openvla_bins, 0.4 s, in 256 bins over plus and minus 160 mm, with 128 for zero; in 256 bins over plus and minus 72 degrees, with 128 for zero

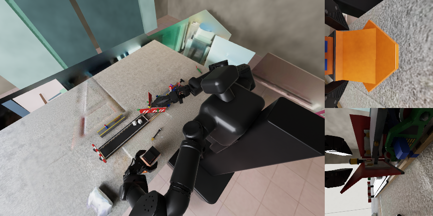R -45 -35 1015, -93 34 9, 25 82 -51, 33. L -74 347 910, 49 -9 87, -74 -57 36, 106. Camera 996, -1 -52 -85

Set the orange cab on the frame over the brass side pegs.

128 128 128 128 128 128 81 128 128 128 127 128 128 102
